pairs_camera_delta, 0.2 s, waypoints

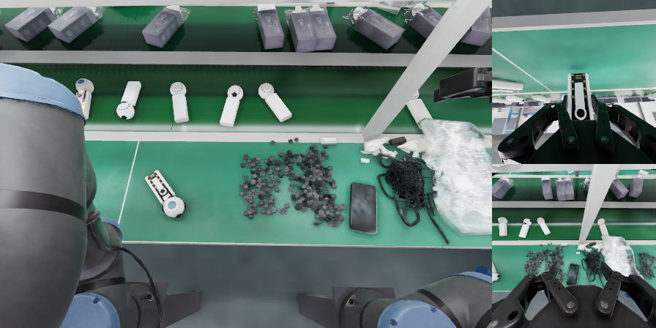R 374 -115 426, 3 -2 100, 100 1 -3, 88. L -538 110 696, 1 -48 88, -100 -3 0, 51. Camera 752, -1 -44 -90

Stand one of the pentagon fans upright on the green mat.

L: position x=+0 y=+5 z=+9 grip=-41
